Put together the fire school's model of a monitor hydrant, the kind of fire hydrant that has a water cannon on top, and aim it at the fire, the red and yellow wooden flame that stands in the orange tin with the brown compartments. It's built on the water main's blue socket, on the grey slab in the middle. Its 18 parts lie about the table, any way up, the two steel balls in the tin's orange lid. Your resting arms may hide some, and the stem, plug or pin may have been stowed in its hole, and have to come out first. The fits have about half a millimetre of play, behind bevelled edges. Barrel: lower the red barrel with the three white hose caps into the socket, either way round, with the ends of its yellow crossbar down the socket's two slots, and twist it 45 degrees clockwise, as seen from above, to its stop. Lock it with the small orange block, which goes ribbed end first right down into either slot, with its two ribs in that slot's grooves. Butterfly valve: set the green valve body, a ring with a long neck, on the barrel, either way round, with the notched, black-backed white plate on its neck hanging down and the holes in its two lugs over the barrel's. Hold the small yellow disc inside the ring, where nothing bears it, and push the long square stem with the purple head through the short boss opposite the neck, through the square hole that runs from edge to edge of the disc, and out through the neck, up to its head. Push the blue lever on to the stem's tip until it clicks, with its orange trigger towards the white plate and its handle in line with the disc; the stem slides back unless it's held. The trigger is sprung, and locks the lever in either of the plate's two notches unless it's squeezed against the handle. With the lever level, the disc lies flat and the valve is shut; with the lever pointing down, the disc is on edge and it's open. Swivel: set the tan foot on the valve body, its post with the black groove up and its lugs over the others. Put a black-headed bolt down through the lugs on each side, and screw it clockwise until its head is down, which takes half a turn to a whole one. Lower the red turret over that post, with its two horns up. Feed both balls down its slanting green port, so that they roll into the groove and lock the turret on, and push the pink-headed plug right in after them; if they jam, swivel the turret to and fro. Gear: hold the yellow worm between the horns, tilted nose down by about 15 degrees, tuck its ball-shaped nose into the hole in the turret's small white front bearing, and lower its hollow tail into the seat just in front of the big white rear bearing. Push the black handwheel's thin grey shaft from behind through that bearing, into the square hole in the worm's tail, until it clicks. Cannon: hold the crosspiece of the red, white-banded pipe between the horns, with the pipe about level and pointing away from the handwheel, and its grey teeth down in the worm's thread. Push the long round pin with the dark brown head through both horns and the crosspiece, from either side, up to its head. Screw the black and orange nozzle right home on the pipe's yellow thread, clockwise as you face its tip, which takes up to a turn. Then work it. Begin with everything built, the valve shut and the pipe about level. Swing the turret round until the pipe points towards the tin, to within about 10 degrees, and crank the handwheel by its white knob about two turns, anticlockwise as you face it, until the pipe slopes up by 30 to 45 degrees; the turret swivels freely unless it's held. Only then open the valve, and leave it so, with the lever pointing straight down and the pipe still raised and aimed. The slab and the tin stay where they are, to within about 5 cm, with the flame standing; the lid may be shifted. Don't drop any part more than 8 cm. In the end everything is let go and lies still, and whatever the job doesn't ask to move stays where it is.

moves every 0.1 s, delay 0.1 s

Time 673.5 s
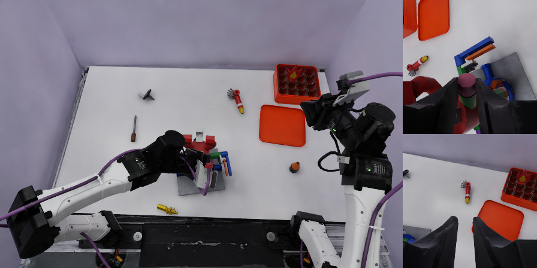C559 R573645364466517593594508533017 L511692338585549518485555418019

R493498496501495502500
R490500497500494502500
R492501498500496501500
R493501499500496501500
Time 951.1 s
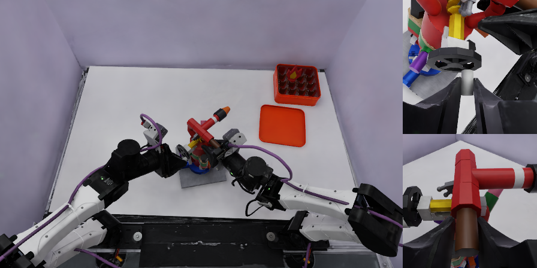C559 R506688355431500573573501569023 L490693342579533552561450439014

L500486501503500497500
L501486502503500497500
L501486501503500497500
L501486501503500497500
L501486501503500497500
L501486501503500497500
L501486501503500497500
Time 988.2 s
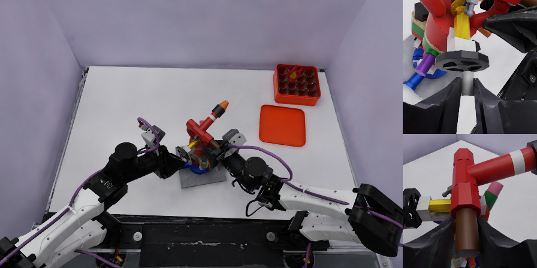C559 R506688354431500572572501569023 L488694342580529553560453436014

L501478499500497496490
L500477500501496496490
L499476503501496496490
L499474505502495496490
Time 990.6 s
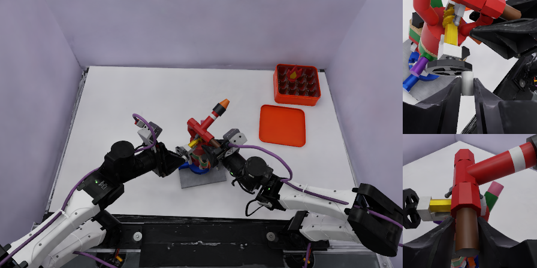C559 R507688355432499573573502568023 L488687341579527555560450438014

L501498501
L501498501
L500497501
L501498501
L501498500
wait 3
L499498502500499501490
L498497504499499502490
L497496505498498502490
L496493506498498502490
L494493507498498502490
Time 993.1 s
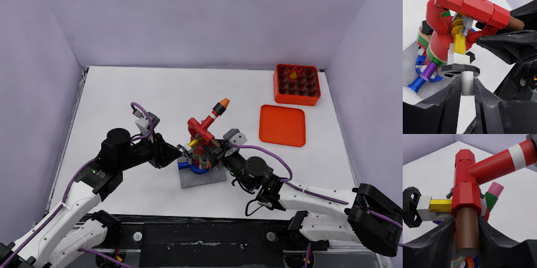C559 R507687355432499573573501568023 L486684346580530553560450438014

L489511509496497505490
L489513509495496505490
L489516509495496505490
L489516508495495505490
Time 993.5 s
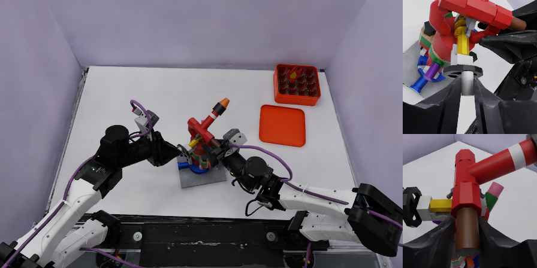C559 R507687355432499573573501568024 L485684347580530551559450437014

L491515507495495505490
L492514505495495505490
L493514504495495505490
L493514504495495505490
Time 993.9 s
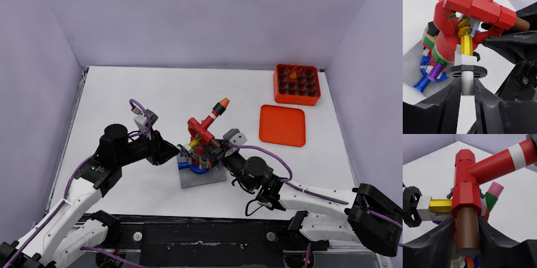C559 R507687355432499573573501568024 L484684348580530552559450437014

L493514504495495505490
L493514504495495505490
L493514504495495505490
L493514504495495505490
L493514504494495504490
L493514504494495504490
L493514504494495504490
L493514504494495504490
L493514504489489504490
L493514504483483505490
L492514505478478505490
L490515506475473505490
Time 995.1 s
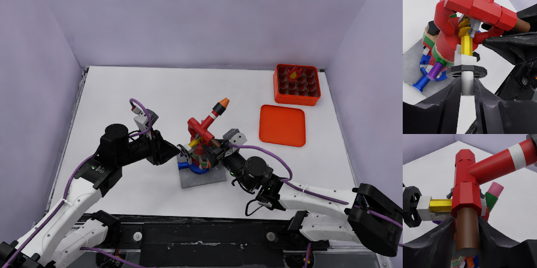C559 R507687355432499573573501568024 L485684348579532553561449440014

L488517507473470505490
L486517507472467504490
L484518507471465504490
R498499500 L484518507470464503490
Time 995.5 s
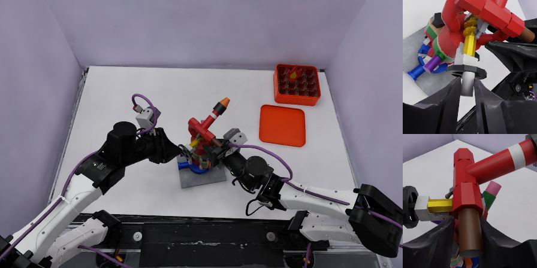C559 R507688356433500574574500567025 L485684348570542558570443457016

R498499500 L483518507470464503490
R498499500 L483518506470464503484
R498499500 L483517505470463503483
R498499500 L483517505471462503481
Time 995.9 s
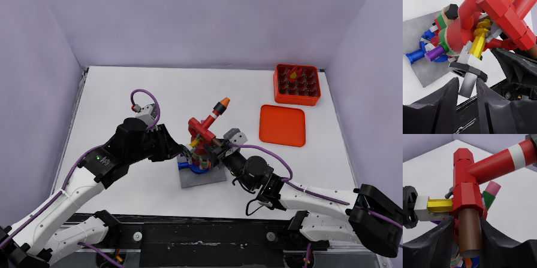C559 R508688356433500574574500567025 L485684348558555560577438483021

R498499500 L483516504471462503480
R498499500 L483516504472461502478
R498499500 L484515504473461502477
R498499500 L484515504473461502476
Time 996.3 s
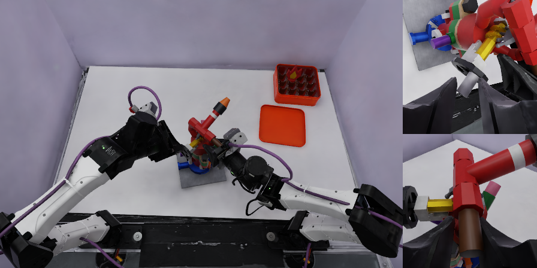C559 R508688356433500574574500567025 L484685348545569557579440511026

R498499500 L484515505474461503475
R498499500 L485515505475461503474
R498499500 L486515505476462504490
R498499500 L486515505476462504490
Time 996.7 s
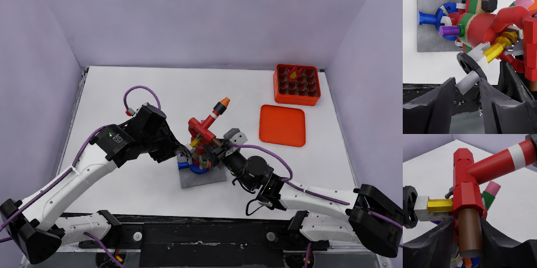C559 R508688356433500574574500567025 L484685348534579551575445536028

R498499500 L486515505476461504490
R498499499 L486515505476461505490
R498499499 L487515505477462505490
R498499499 L487515504477463505490
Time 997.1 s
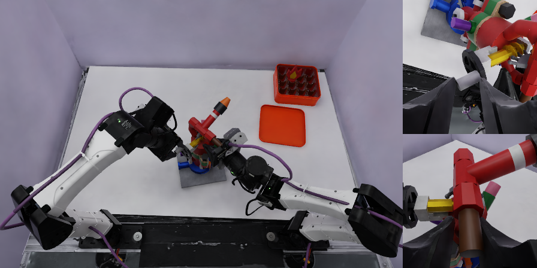C559 R508688356433500574574500567025 L483685347521590539564457563029

R498499499 L488516504477463505490
R498499498 L489516503477465505474
R498500498 L490517503476466505475
R498499498 L491516503477466505476
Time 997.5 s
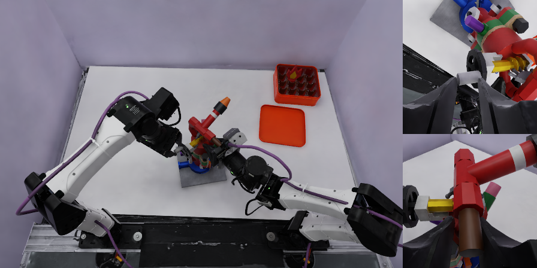C559 R508688356433499575575499567025 L481684347511596525548473584022

R499499498 L495517504477467504483
L500500500500500500500
R502499501 L500500500500500500500
R502499501 L493496490500503502500
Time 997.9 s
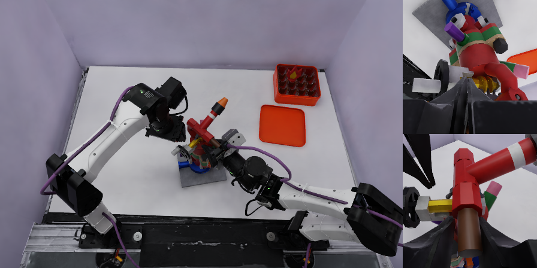C559 R507688355432500573573498568024 L486687358512596524529474592000

R502499501 L487506485493498505500
R502500501 L482515478488498509500
L478517473486498511500
L477518471485498512500
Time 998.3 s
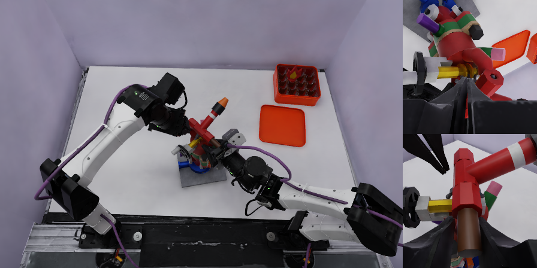C559 R507688355432500573573499568024 L489682362519593533529463588000

L476519471485498512500
L476518471485498512500
L477517471486499511500
L478515473487499510500
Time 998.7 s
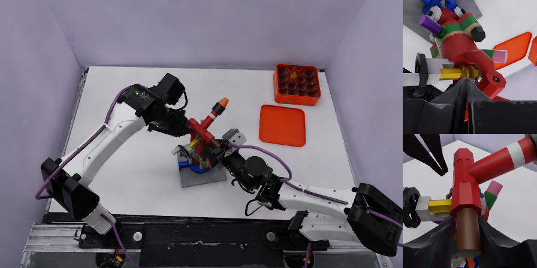C559 R507688355432500574574500568024 L489683362518593532529464589000

L481513475488499509500
L483512478489499508500
L486510481491500507500
L489508485493500505500
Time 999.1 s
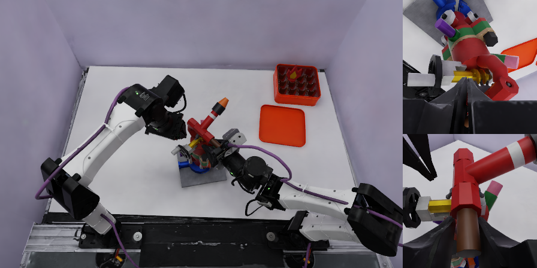C559 R507688355432500574574500568024 L486685359513595527529470591000

L492506489495500504500
L495504493497500503500
L498501496
hold
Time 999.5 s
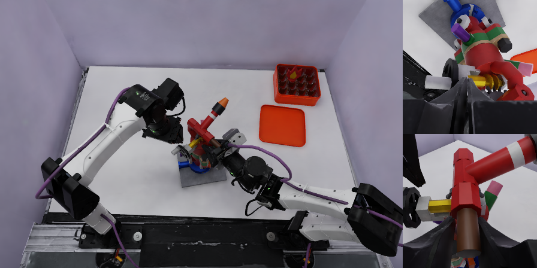C559 R507688355432500574574500568024 L483687355509597521530477593000

hold
L502499501
L502499501
L502499501
L502499501
L501499501
L501499501
L501499502
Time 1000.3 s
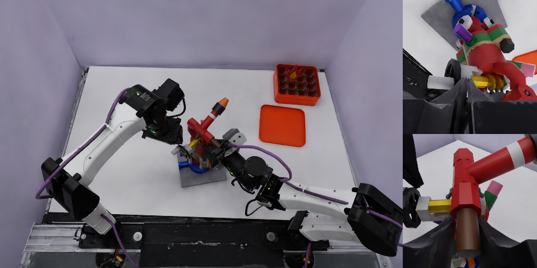C559 R507688355432500574574500568023 L483687355508598521531478593000

L495491501500500499536
L489482500500500499536
L482474498502504497530
L475472489501509496500
L476476486504515493500
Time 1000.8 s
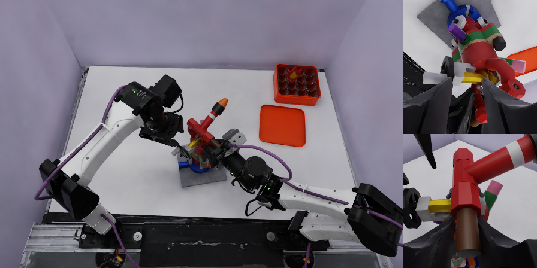C559 R507688355432500573573501568023 L481684356509597523530476592036

L482475485509520490500
L488482483511524489500
L494488486513526488500
L500491493514525489500
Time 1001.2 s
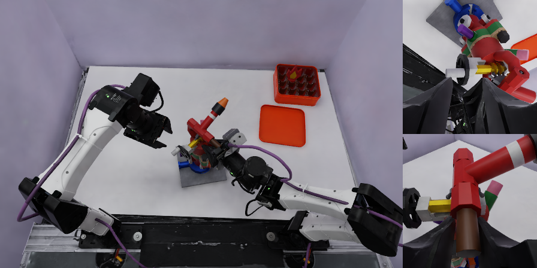C559 R507688355432500573573501568023 L474678352518595527540468586036

L505490498515524490500
L508488501516523490500
L509488502516522490500
L505489500517522490500
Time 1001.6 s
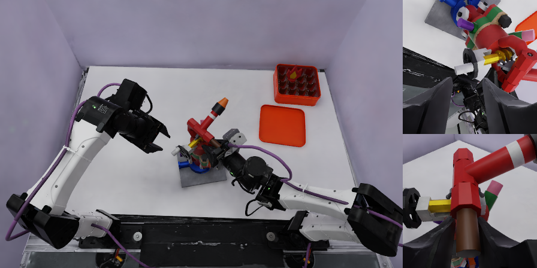C559 R507688355432500573573501568023 L473678350530590532553457573036

L503489498519522490500
L502490496522523490500
L502489496524524491500
L503489497525524491500
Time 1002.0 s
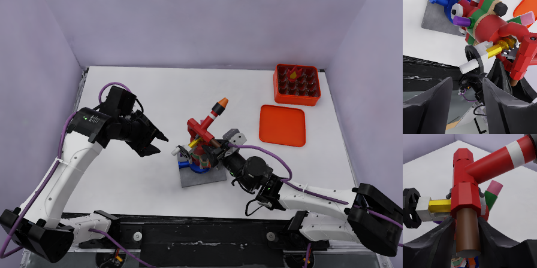C559 R507688355432500573573501568023 L472678348539585536560447559036

L504489499526524492500
L505491499527523493500
L505490499528523494500
L505489499529522494500
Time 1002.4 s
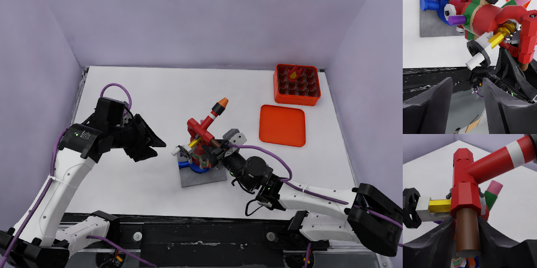C559 R507688355432500573573501568023 L471679346550575542566435537036

L505488500530522495500
L505489500530521495500
L506490501531521496500
L506490501531520497500
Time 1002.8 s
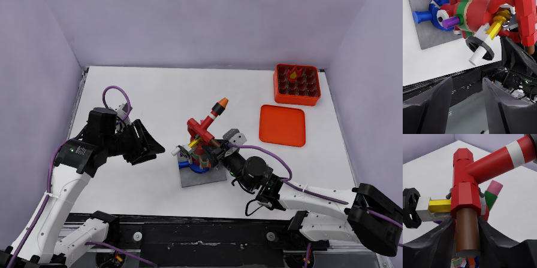C559 R507688355432500573573501568023 L471680343559565548569429512036

L507489501531519497500
L507488502531518498500
L507488503531517498500
L507488504532516499500
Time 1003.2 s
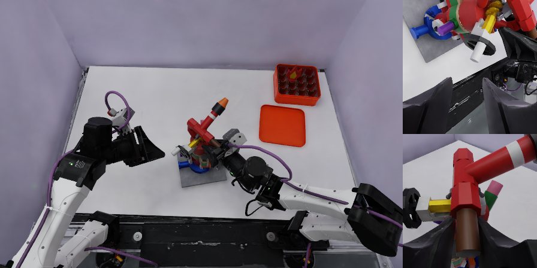C559 R507688355432500573573501568023 L471682342567553552568429484036

L508488505532515499500
L508491503528514500500
L509492502524512500500
L508493501520511499500
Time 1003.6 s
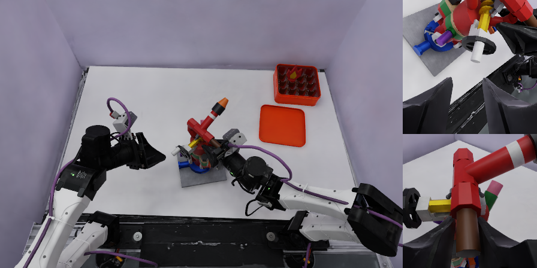C559 R507688355432500573573501568023 L472683342571543555567435465036

L510493502519510499500
L512492503519510499500
L514490505519510499500
L513489506520509500500
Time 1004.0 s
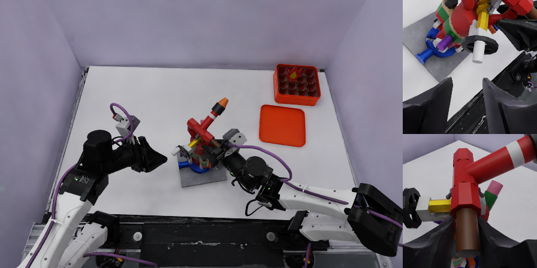C559 R507688355432500573573501568023 L473686342574538556566440454036

L511488507518508499500
L508487506515506499500
L505487505512504499500
L504487503510504499500
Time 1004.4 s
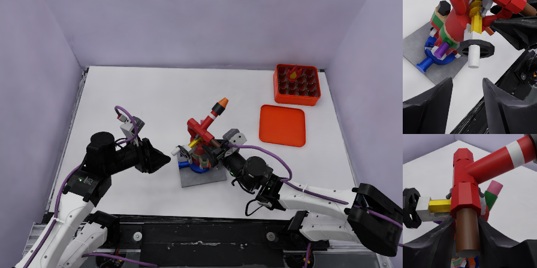C559 R507688355432500573573501568023 L476686343577533555563446444036

L503489502509503499500
L503490503508503499500
L503491502507503499500
L502494500504502499500
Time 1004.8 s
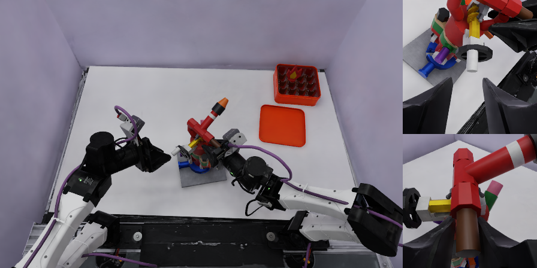C559 R507688355432500573573501568023 L476684344577530556563449441036

L502497499502502499500
L501499498
L501501498
hold
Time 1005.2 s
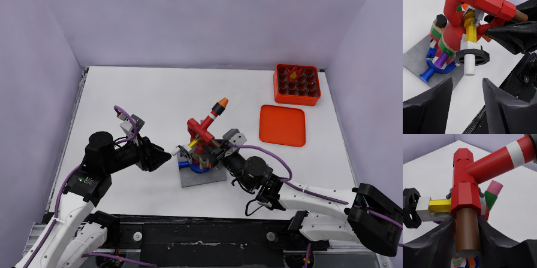C559 R507688355432500573573501568023 L477683344578528556561451438036

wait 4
L504501504500499500500
L508502508501498500500
L508502508
L508502511501497500500
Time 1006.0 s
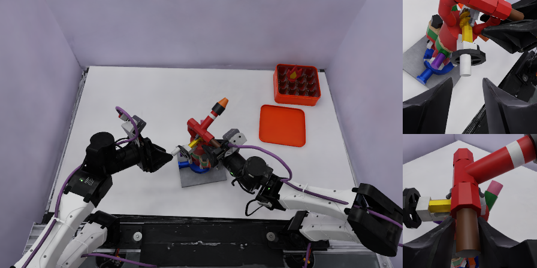C559 R507688355432500573573501568023 L479683343580527554560452436036

L506503512500496500500
L507503512500496499500
L505503510499496499500
L504503509499496499500
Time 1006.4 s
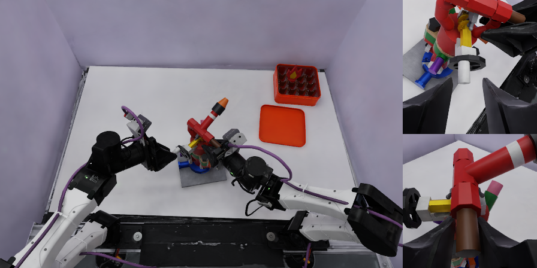C559 R507688355432500573573501568023 L481684345580527554559452435036

L505502509499497500500
L506503508
L505504507
L503502507499497500500
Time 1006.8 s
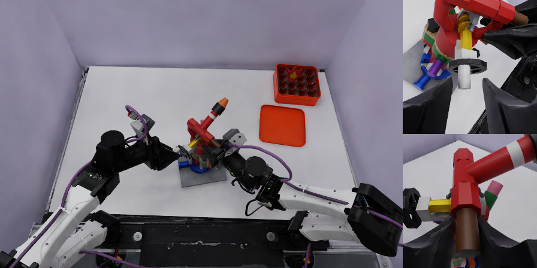C559 R507688355432500573573501568023 L483685346580528553559451436036

L500501506499497500500
L499499506500497499494
L499498505500497499494
L499498505500497499487
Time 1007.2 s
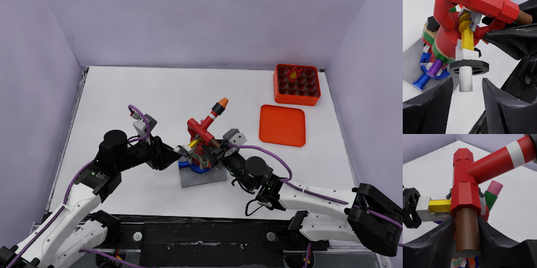C559 R507688355432500573573501568023 L484686346580529553560451436033

L499499505499497500487
L499500505499497500487
L499500504499498500488
L500498502500498500490
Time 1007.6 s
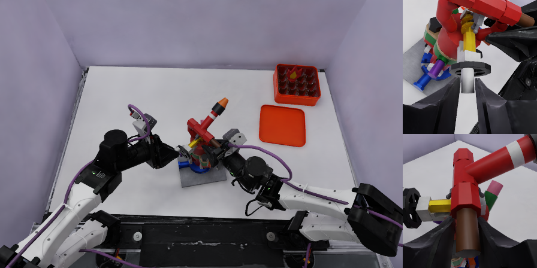C559 R507688355432500573573501568023 L484687347579529554561451438016

L500497501501499500492
L500497501501499500492
L500497501501500500495
L500497501501500500504
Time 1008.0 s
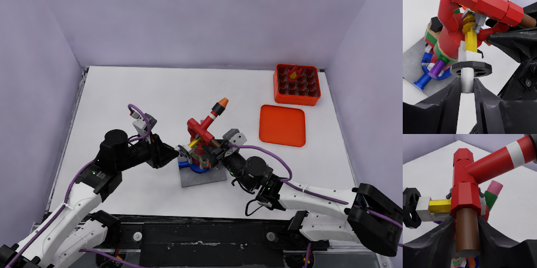C559 R507688355432500573573501568023 L484687347579529554561450438014

L500497500
L500497500
L500497500
L500497500
L500497500
L500497500
L500497500
L500497500
L500498500
L500498501
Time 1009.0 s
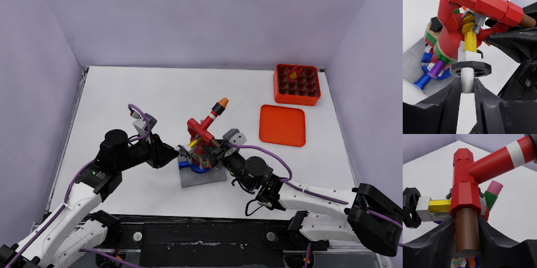C559 R507688355432500573573501568023 L484687347579529554561450438014

L500498501
L500498501
L500498501
hold
L499500501499497502490
L499503501496494504490
L498504502496494504490
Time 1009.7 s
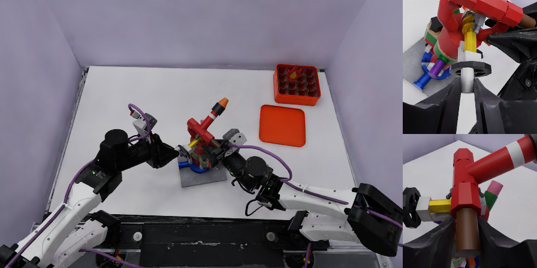C559 R507688355432500573573501568023 L484687347578530555562450439014

L496506504496496503490
L495508505497497502490
L495510505497498502490
L496511505497499502490
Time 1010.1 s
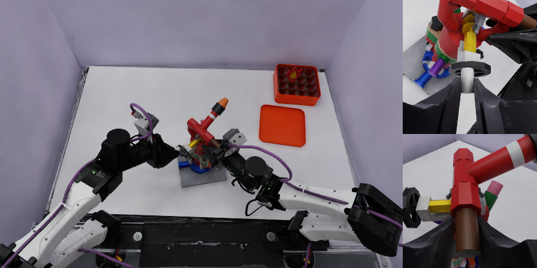C559 R507688355432500573573501568023 L484686347577532556564451440014

L496513505496500503490
L496514505496500503490
L495514505497500503490
L496514504498501502490
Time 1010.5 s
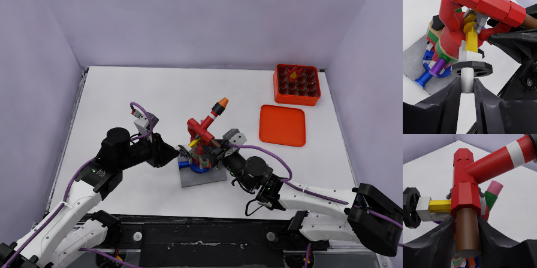C559 R507688355432500573573501568023 L484687347577533555563451440014

L497515503498501502490
L497516503498501502490
L498517502498502502490
L498519502497502503490
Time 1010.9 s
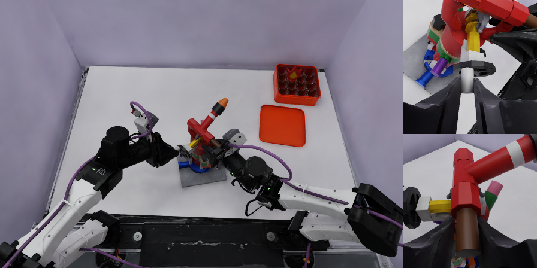C559 R507688355432500573573501568023 L483687348578533554563451440014

L498521501497501503490
L498520501497501503490
L498520501497500502490
L498520501497500502490
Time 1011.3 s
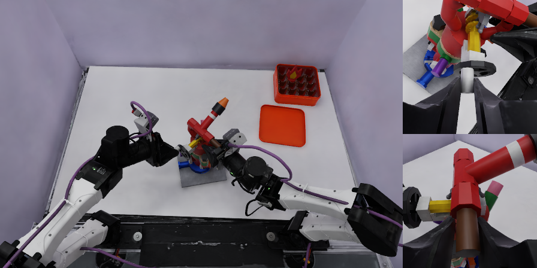C559 R507688355432499573573501568023 L483687348578533553562451439014

L498520501497500502490
L498520501497500502490
L498520501496500502490
L498519500496500503490
L498518499495500503490
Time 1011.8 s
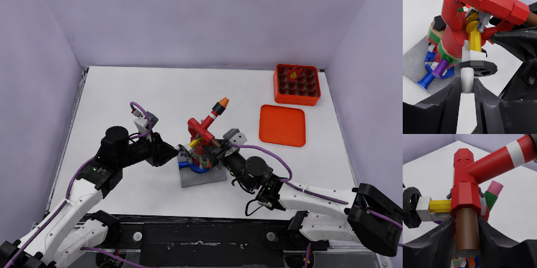C559 R507688355432499574574501568023 L483688348579532553561452438014

L498517499495500503490
L498517499495499503490
L499517498495499503490
L499517498495499503490
